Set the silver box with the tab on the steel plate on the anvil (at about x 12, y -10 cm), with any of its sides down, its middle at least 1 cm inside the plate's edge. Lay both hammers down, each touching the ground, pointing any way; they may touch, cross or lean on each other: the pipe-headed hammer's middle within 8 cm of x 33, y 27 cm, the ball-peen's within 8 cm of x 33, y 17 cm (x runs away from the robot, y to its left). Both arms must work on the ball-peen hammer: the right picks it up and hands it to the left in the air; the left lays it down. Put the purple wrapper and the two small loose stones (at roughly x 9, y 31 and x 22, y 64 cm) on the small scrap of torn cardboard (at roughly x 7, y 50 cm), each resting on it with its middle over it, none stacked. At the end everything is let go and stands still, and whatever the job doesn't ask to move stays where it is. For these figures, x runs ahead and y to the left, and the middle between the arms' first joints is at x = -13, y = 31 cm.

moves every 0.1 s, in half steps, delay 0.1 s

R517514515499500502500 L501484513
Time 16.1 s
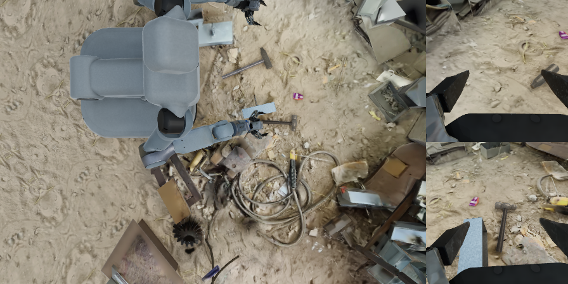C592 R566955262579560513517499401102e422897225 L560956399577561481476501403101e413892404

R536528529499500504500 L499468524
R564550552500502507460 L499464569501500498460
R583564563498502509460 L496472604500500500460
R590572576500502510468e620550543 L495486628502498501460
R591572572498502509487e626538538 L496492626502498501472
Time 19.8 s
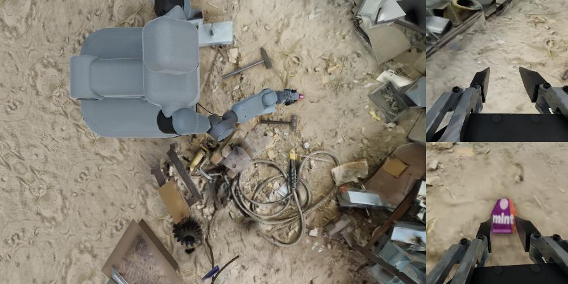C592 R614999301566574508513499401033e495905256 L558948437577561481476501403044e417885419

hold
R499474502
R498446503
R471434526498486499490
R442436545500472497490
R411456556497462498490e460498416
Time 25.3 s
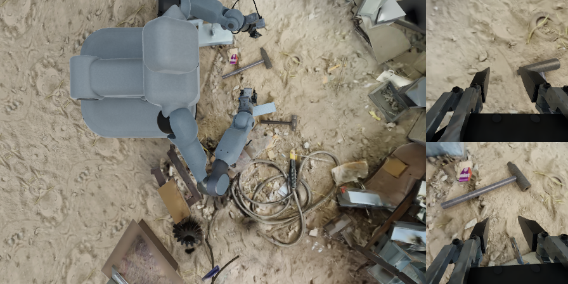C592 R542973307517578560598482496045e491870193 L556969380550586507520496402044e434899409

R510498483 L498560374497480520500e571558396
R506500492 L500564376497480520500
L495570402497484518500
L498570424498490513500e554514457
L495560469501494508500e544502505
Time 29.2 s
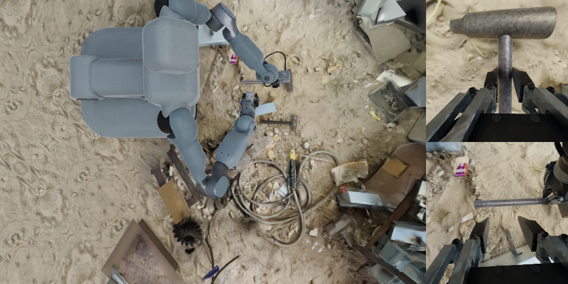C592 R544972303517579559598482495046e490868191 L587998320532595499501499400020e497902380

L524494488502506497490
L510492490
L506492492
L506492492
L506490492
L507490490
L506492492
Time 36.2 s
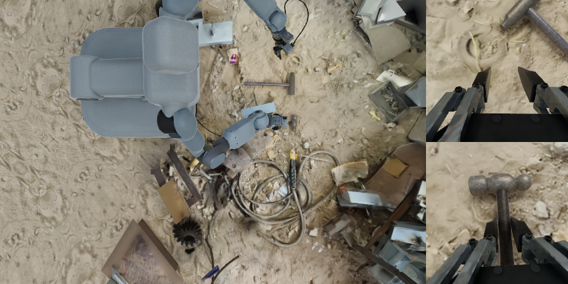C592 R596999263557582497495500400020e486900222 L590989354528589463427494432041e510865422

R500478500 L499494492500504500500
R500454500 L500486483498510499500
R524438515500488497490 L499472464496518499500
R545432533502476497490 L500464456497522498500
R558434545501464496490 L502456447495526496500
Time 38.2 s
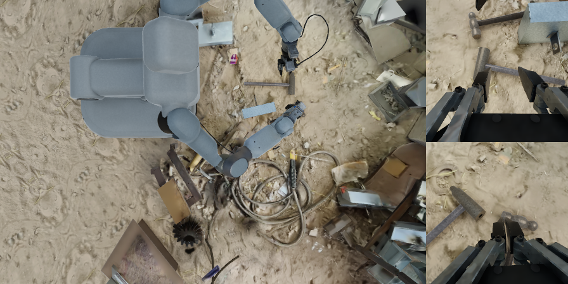C592 R609981288541582541570500429005e511878213 L588966324508584446402497481041e522856414

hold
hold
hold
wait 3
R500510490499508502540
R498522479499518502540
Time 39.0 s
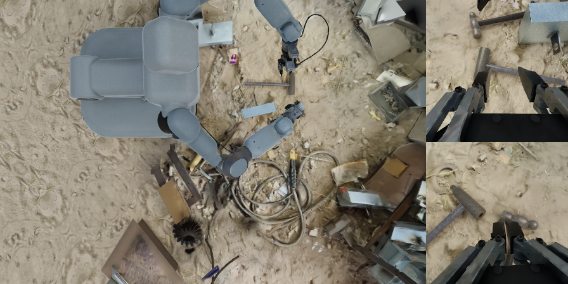C592 R609981288541582540570500428010e510878213 L588966324508584446402497481041e522856414

R493536470502530501531
R488546462502538501513
R485546467500534503505
R489536475502528501500
R496522485502518501500
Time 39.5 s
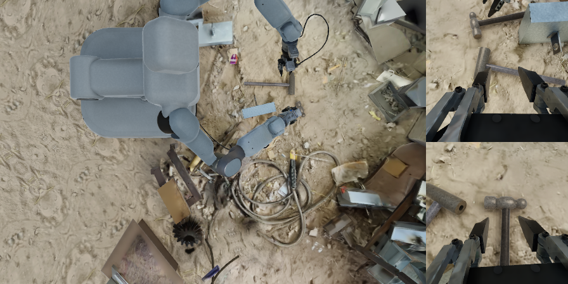C592 R607991278550582526548499412047e503885214 L588966324508584446402497481041e522856414

R497516488500512500500e500502503
R502506494500506500500e506496499
hold
R504498498
hold
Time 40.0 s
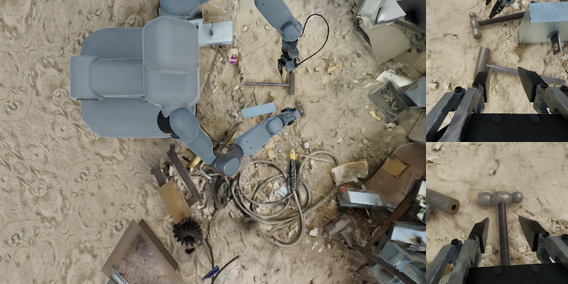C592 R607993276552582523541500409047e502887215 L588966324508584446402497481041e522856414

hold
R501524498
R500548500
R496560499
R494562495
R495546494
R495530494
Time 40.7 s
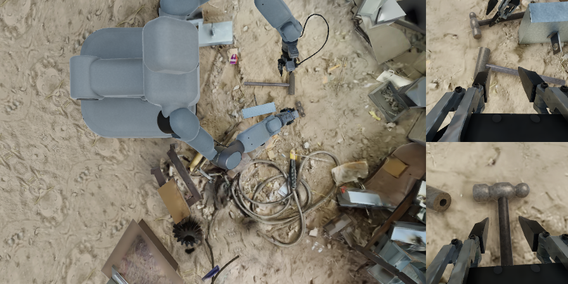C592 R607999277552582523541500409047e504889221 L588966324508584446402497481041e522856414

R500514497500502500460
R499508502500500500460
R497504500500500500471
R498502499500500500488
R498502499500500500488
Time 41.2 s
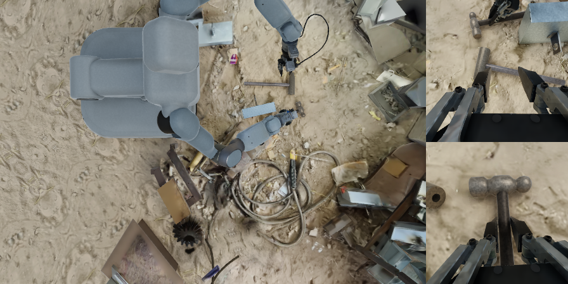C592 R607999277552582523541500409020e504890223 L588966324508584446402497481041e522856414

R498502499500500500488
R498474499 L497496490500504500500
R498448499 L491494481
R496410512501488498490 L487486461498510499500
R495382531505476496490 L480480446498514499500
R484388543506462495490 L477474433497516498500
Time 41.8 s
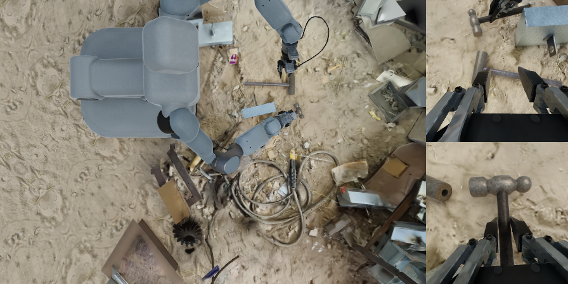C592 R603998275549584524545499411020e502886215 L587964320506583445401497485041e523856413

R470406545504452495490 L472476430497518498500
R456428542501446498490 L471478431498518499500
R458436541502444497490 L474476434498516499500
R462442539502446497490 L479480445500514497500e508508479
R461446536502446497490 L480484453500512497500e506510482
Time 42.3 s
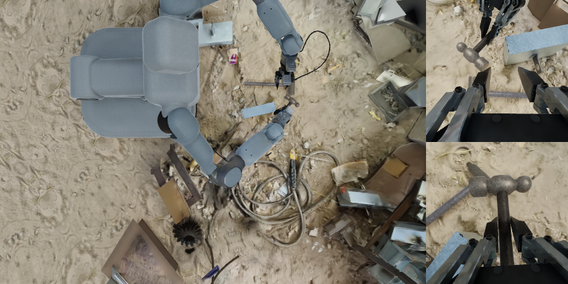C592 R591980283533583544580500440020e504872202 L581958304500582443400498498041e527855407

R460450538502444497490 L482486457497510500500
R458454536502446497490 L484488464498508499500
R466462530501454498490 L493490475498506499500
R474468525501460498490 L495494484
R486474522502474497490 L498496489
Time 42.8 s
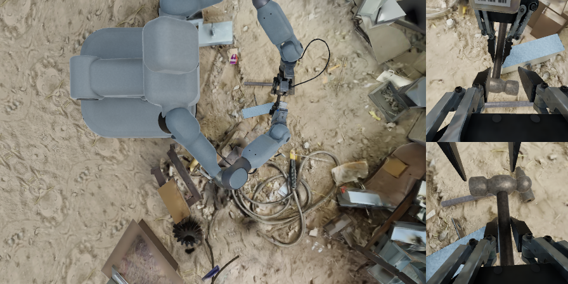C592 R579972290509583555599501484020e510864201 L577955296496582442400498505041e529856404

R495480516503484500490 L499498494
R497486510503492500490 L501498496
R506488509 L501498496
R507490508 L501498496
R504490508 L501498496
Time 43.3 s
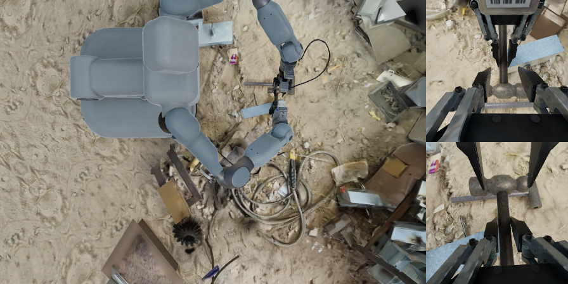C592 R577970292503583556600501493020e512862202 L577955296496582442400498505041e529856403

R504490508
R505490506
R504492505
R503496502
R500498503
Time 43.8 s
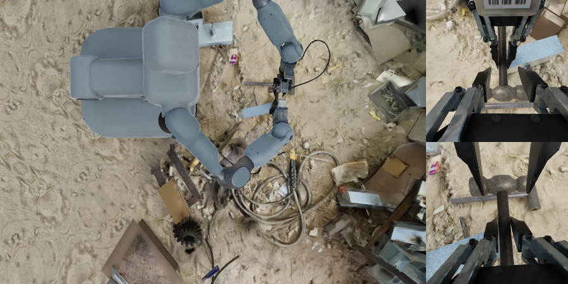C592 R577969293503582557600500494020e512862202 L577955295496582442400499506041e529856403

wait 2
L500526497
L498550496
L493564500
L494566505
L498548506
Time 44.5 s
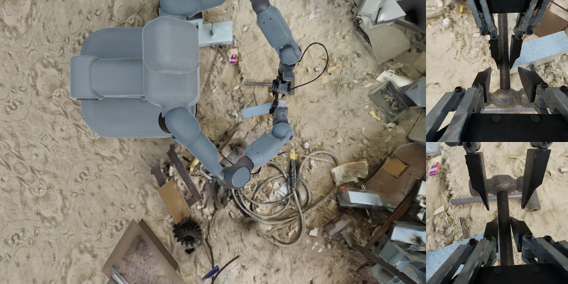C592 R577969293503582557600500494020e512862202 L578963294496581442400499506041e529860400

L498534506
L498518503501500498466
L496510502500500500466
L494506501502500501477
L498504503502500501488
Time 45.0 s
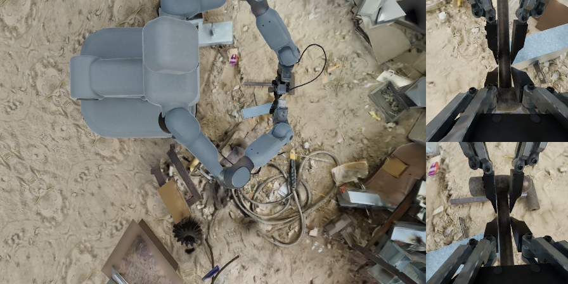C592 R577969293504582557600500493020e512862202 L577968294496581442400500506019e529863398

L498504503500500500488
L498504503500500500488
L498504503
L499504502
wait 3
R500498500500498500523
R500498500500500500523
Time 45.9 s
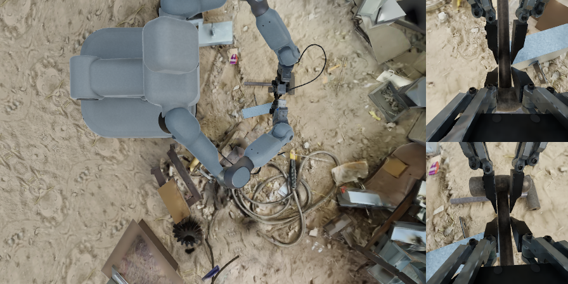C592 R577969293503582557600500494021e512862202 L577969294496581442400500506019e529863398

R501484481497502500517
R496470462497500500505 L506486492
R500450453 L532490494498496499490
R500442453 L555498493498492499490
R499462467497502500540 L587516497498484499490
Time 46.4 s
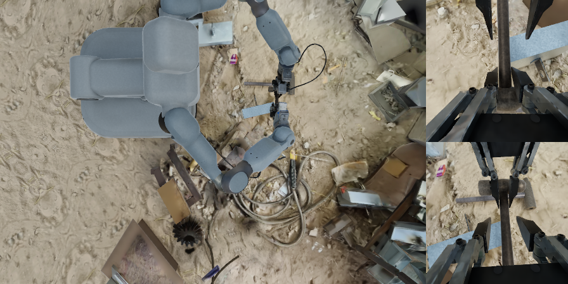C592 R577960288503582557600500495040e510858198 L580970295497582443400499504019e529864396

R500484483497502500540 L604528500499478502490
R496498495499500502531 L575544503502472501490
R499504492499500502513 L539554504501468498490
R500506490 L468568499499472502490e457558521
R502506491 L418574490498476503490e443566540
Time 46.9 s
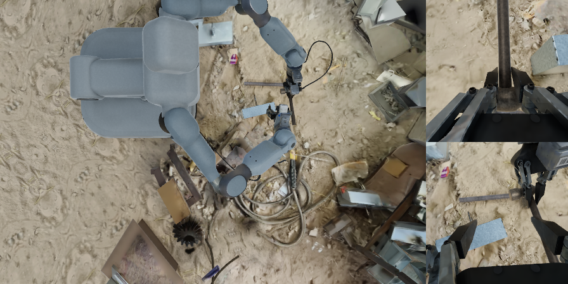C592 R577955285503582557600500495082e508855195 L597980296511582444402501481019e528870386

R500506493 L412570485498486503490
R500506493 L427564484498494503490
R500504493 L465546490
R499504494 L486536495
R500504497 L501516496
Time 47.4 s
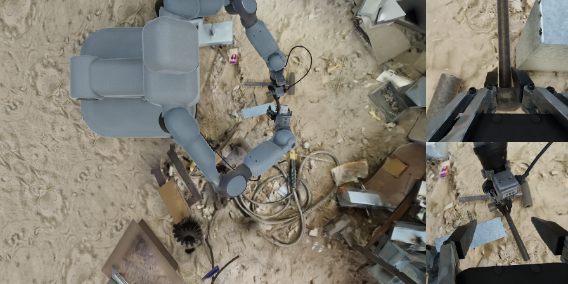C592 R577956285503582557600500494083e508855195 L583996295516582445404499471019e519882390

L497508498
L495502496
L495500494
L495500494
L495500494
L496500495
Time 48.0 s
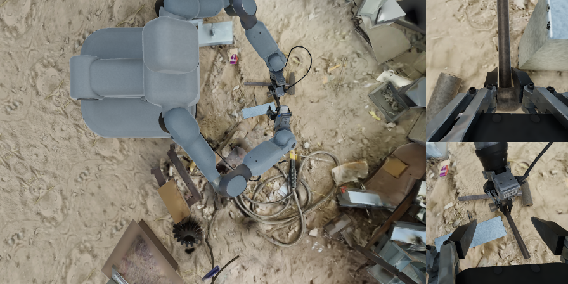C592 R577956284503582557600500494083e508855195 L583997295516582445404499471019e519882388

L498500496
hold
hold
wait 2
L500516497
L501534496
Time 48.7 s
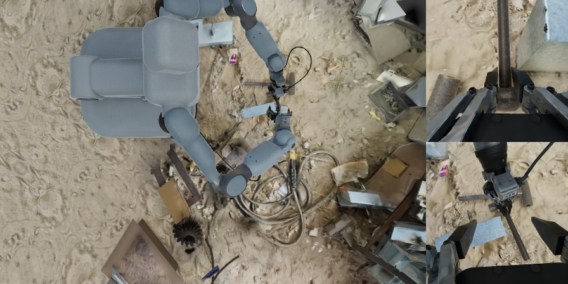C592 R577956284503582557600500494083e508855195 L583998294516582444404499472019e519883387

L497540500
L501536506
L502524507
L502516504
L500508503500500500519
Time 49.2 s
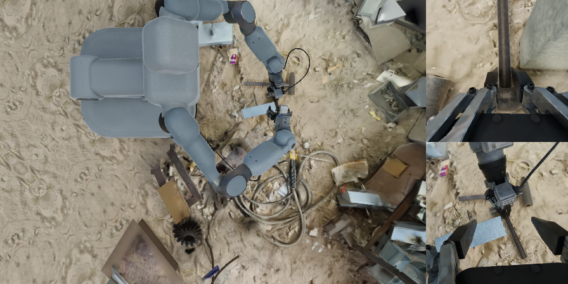C592 R577956284503582557600500494083e508855195 L583999293516582444404499472019e518886381

L500504503500498500519
L500502503502498501515
L499504504502498501505
L500506507
L500504507
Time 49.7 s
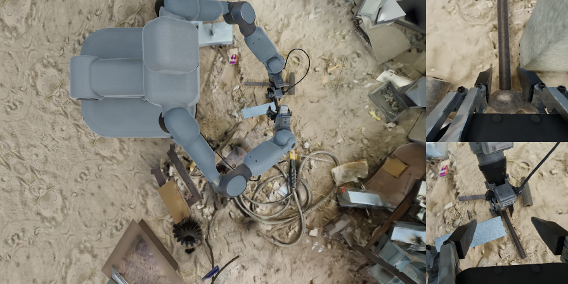C592 R577956284503582557600500494083e508855195 L583999293516581444404499472037e518886381

L499504504
L499504504
L499502504
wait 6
R491506498501516498500 L500478500
R485512497501530498500 L500456500
R462520497503544500500 L504438525
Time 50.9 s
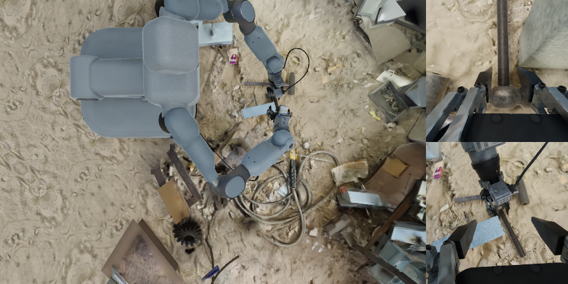C592 R577957283509582556599499486083e505855193 L582999294516582445404499471037e518885384

R460520503505558496500 L500434550
R448524504506558499500 L502446568
R448522507507554500500 L499454562
R455520504506554499500 L496466539
R456524502506554499500 L498478526e487494531
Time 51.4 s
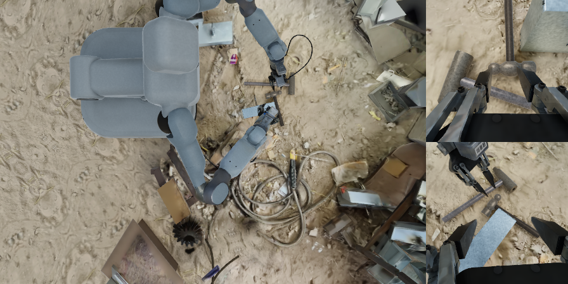C592 R570964281539580545578497437083e489860187 L583991309516582445404499470037e517878401

R455524504506556499500 L497488508e491502513
R455524504506558499500 L498496499
R458520509506550499500 L497500498
R462520507506544499500
R478512503504530498500e472544521
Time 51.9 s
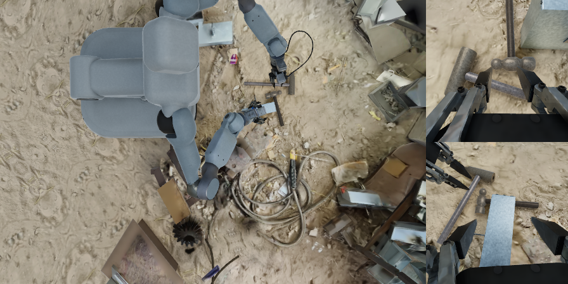C592 R561970279559578522536498407083e480872189 L583989311516582444404499470037e515877405

R482508504503518500500e475532517
R496502499503510500500
R498498503
R502496501
hold
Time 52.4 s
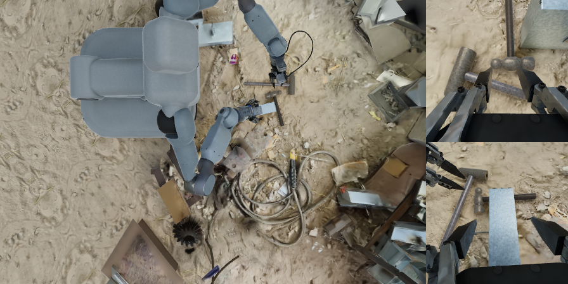C592 R558972280562577516525500403083e476878193 L582989311516582444404499471037e515877405

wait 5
R503528500500502500500
R504554501
R500570497
R498570496497502500500
R496552495
R495534496
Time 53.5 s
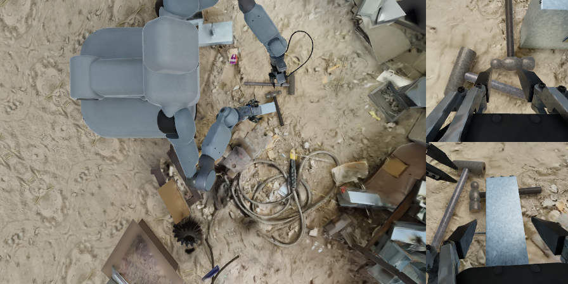C592 R559984280562577515523500403083e476883197 L582989311516582444404499471037e515877405

R500516497499500502460
R500508500499500502460
R500504500500500500466
R501502498500500500484
R501502498500500500485
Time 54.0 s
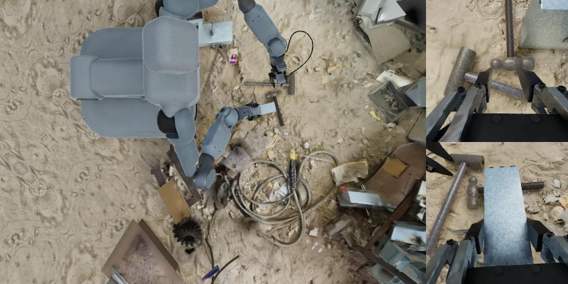C592 R559987280562577515523500403054e476884198 L582989311516582444404499471037e515877405

R500502500500500500485
R501472498
R501442498
R508390503
R515352511
R509338504504496495490
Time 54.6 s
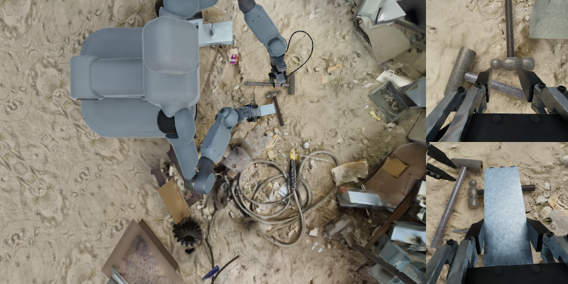C592 R557975278560579513522499403054e475878193 L582989311516582444404499471037e515877405

R502340494504494495490e477436453
R493348472502494494490e464414444
R485356457504492495490
R471378431502488497490
R469388418502488494490
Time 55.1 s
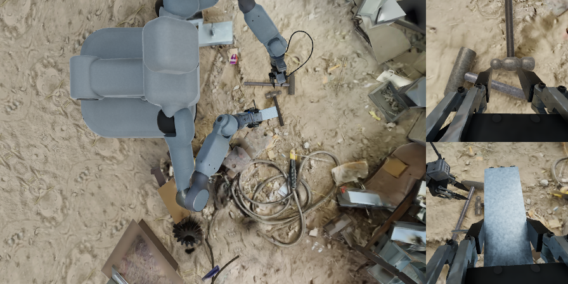C592 R553940269559579517528500404054e468853180 L582989311516582444404499471037e515877405

R461414402499486494490
R453432396500484497490
R448452382497486500490
R447464377496486499490
R446478371496486499490e482356559
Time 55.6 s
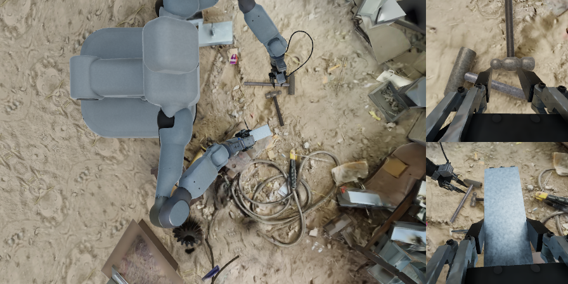C592 R542921243558577527541501409054e453801178 L582989311516582444404499471037e515877405

R447488367497486500490e494394552
R452498383496488502490
R460502396497492500490
R474502431498494499490
R484504451497496500490
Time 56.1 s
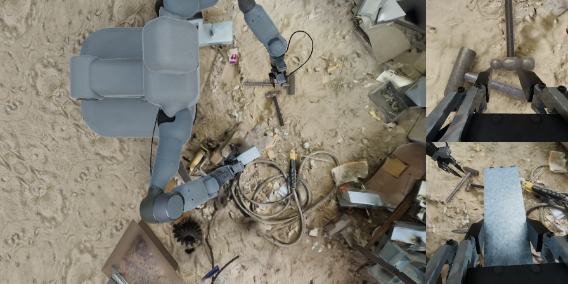C592 R529919216554577533551501414054e450779187 L582989311516582444404499471037e515877405

R495500479
R502498491
R503496500
R502496504
R503496502
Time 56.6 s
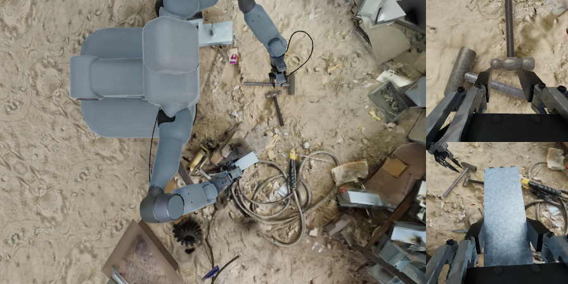C592 R528920211554578533552500415054e451779187 L582989311516582444404499471037e515877405

R503496502
R503498502
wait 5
R499516502
R498532503
R496538499
R496534495
R496524495
R497516498
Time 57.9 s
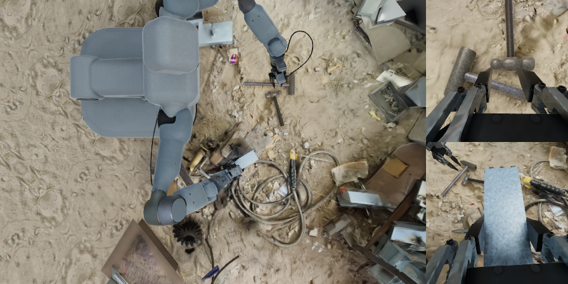C592 R528926212554577534553500415054e452785184 L582989311516582444404499471037e515877405

R498510496500500500523
R498506496500500500523
R495506494499502502517
R494506495499502502505
R492506497
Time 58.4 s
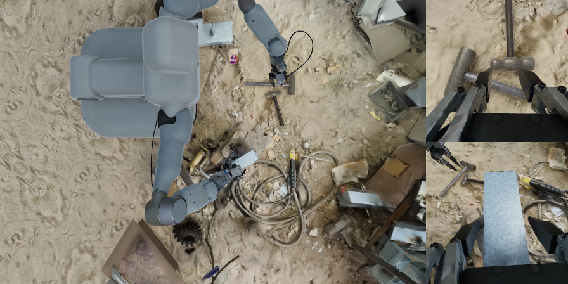C592 R529927212555577533552499415074e453786183 L582989311516582444404499471037e515877405

R496504499
R497504500
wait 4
R500478500 L482502501504512498500
R500458500 L464504501507524498500
R504440498 L437506501511542495500
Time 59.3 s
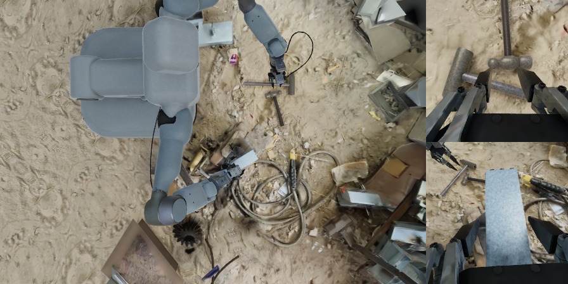C592 R528925212554577533552500415074e452784185 L580989311513582445403500477037e516876405

R504432501 L421510506515552493500
R504454501 L414508506515556493500
R506482502 L412508508516558495500
R503494502 L412508505518558493500
R504496501 L411508499515558493500e515490486
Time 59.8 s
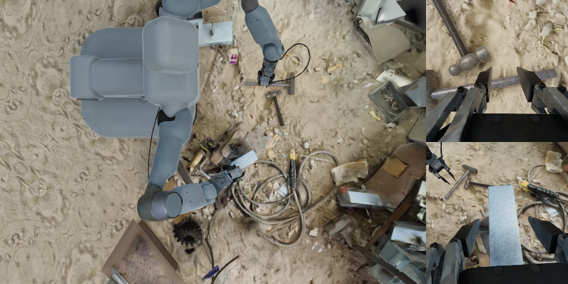C592 R528915212554577533552500415074e449775190 L559991312494589456403506525037e521870404

R503496500 L408508500514558495500e512494484
R503496500 L408508500514556495500
R503496500 L408508500515556493500
L410506501516556495500
L422506502512548497500
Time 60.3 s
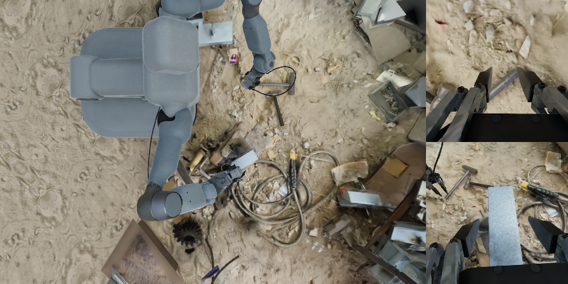C592 R528915212554577533552500415074e449775190 L537994313482595476430504571037e526867398

L436506500510542497500
L457506508510528497500
L470502500506518499500e499510492
L488500503503508500500e493510502
L494500498
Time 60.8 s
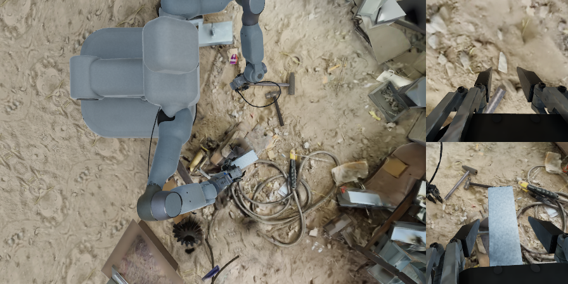C592 R528915212555577533552500415074e449775190 L525995313479597490452499588037e529866391

hold
hold
hold
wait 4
L500522500500502500500
L498546499500504500500
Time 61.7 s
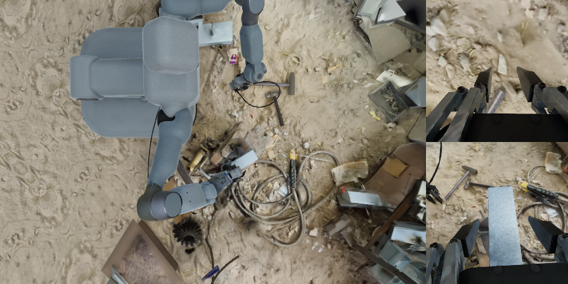C592 R528915212555577533552500415074e449775190 L525996313479597489453499588037e528867391

L497556500
L496554502500504500500
L500538503e482532491
L500526503e482528497
L498512496500498500462
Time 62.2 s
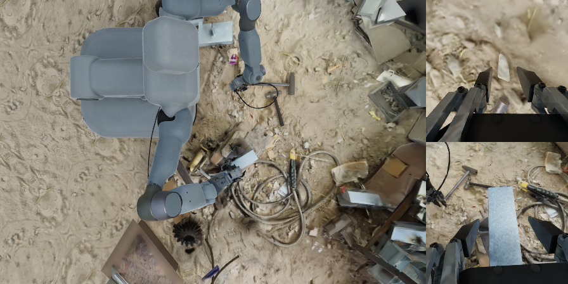C592 R528915212555577533552500415074e449775190 L524999313479597490455500590037e526874387

L500504500500498500462
L501500498500500500475
L501500498500500500487
L500500500500500500487
L498500499500500500487
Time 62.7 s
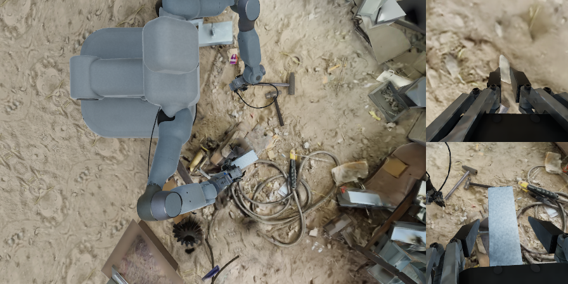C592 R528915212555577533552500415074e449775190 L524999313479597489454500589014e525875389

hold
L500478500
L500454500
L503448522497480498490
L501456543495462496490
L493470567494450498490
L493476564490444497490e424498620
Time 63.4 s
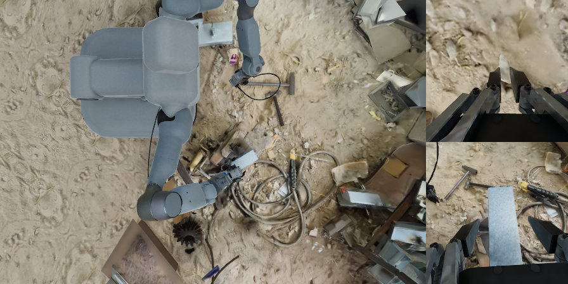C592 R528915212555577533552500415075e449775190 L525999320483597484438502578014e521871402

L488484573490442497490e409500617
L487488572490440497490
L489490569491440498490
L490492572491442498490
L491494573491442498490
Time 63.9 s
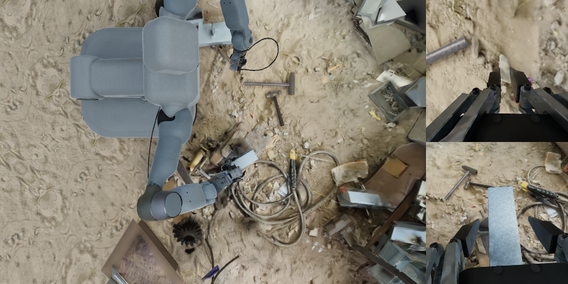C592 R528915212555577533552500415075e449775190 L524996340499596471406509534014e499868429

L490496577492440497490
L493496574492442497490e404486549
L490498575491442498490e412484539
L494500562494450498490
L493500554497460498490
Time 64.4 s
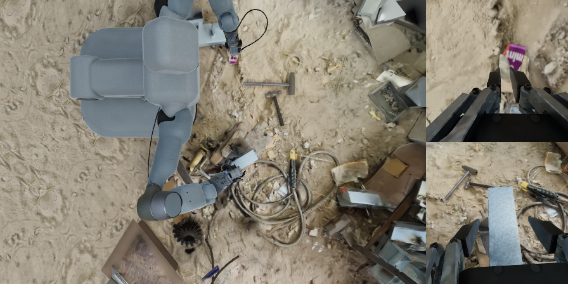C592 R528915212555577533552500415075e449775190 L523995359518593468403512480014e478864442

L496498532496474499490
L495500524497484500490
L502500511498492499490
L501500506
hold
